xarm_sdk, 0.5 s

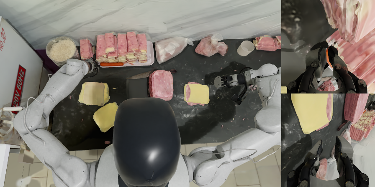R 412 -438 112, 9 77 -63, 8 62 78, 26. L 619 240 39, 56 -25 -79, 76 -21 61, 0. Camera 35 0 1082, 34 -2 -94, -6 -100 0
right.set_servo_cartesian([412.3, -438.2, 111.9, 128.8, -0.6, 173.0])
right.set_gripper_position(182)
left.set_servo_cartesian([618.7, 240.2, 39.3, 142.1, 4.2, 71.3])
left.set_gripper_position(0)

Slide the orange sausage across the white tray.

right.set_servo_cartesian([446.1, -395.3, 136.2, 131.9, -2.4, 166.6])
right.set_gripper_position(188)
left.set_servo_cartesian([617.6, 229.0, 28.5, 142.4, 4.2, 71.2])
